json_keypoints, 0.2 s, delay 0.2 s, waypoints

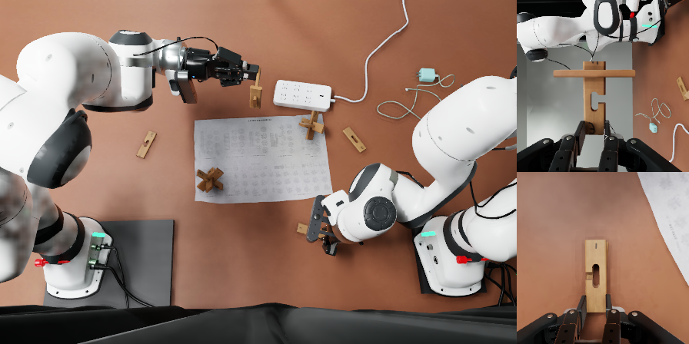R 16 -181 23, 4 14 -99, 96 -27 0, 27. L 374 28 312, -17 -99 0, 1 0 -100, 27. Camera -165 29 1102, 33 -1 -94, -1 -100 1
{"right": {"points": [11.4, -197.7, 142.2, -6.8, -174.8, 23.5, 38.6, -187.5, 23.4]}, "left": {"points": [394.4, 145.9, 312.4, 374.6, 27.6, 288.9, 374.3, 27.6, 335.6]}}

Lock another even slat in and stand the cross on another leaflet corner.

{"right": {"points": [10.5, -198.0, 143.7, 6.0, -178.9, 24.8, 25.4, -184.4, 24.9]}, "left": {"points": [394.4, 146.1, 312.2, 374.4, 27.8, 302.5, 374.3, 27.8, 322.5]}}
